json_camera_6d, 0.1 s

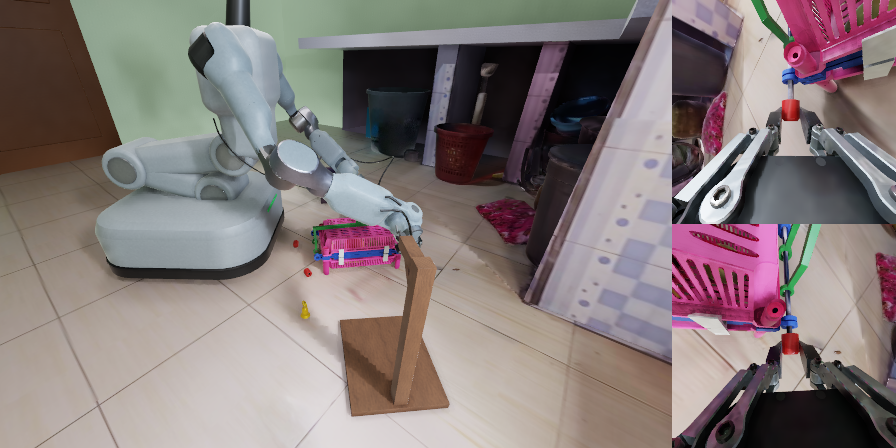R 276 113 1074, 28 43 86, 90 -42 -9, 24. L 238 -12 1292, 63 78 -2, -75 62 22, 24. Camera 712, 0 -87 -49
{"right": {"position": [0.276, 0.113, 1.074], "rotation": [-0.323, -0.797, 0.511, 0.903, -0.421, -0.086], "gripper": 0.024}, "left": {"position": [0.238, -0.012, 1.292], "rotation": [-0.185, 0.121, -0.975, -0.754, 0.619, 0.220], "gripper": 0.024}}

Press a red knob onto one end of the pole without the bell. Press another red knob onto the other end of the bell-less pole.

{"right": {"position": [0.274, 0.111, 1.079], "rotation": [-0.329, -0.798, 0.504, 0.902, -0.425, -0.084], "gripper": 0.000}, "left": {"position": [0.236, -0.010, 1.288], "rotation": [-0.189, 0.114, -0.975, -0.757, 0.615, 0.219], "gripper": 0.000}}
